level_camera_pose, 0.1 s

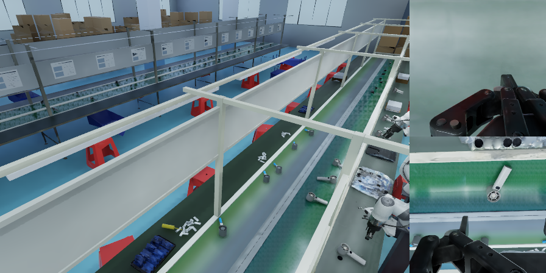R 1542 1057 1830, -36 89 27, -64 -2 -77, 88. L 1071 1373 1065, 1 100 4, -62 4 -78, 2. Camera 1449, 0 49 87, 100 0 0
R885764708464589527436498423088 L768843516501600504438504422002

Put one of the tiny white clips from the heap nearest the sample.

L774849521497600505437502423000
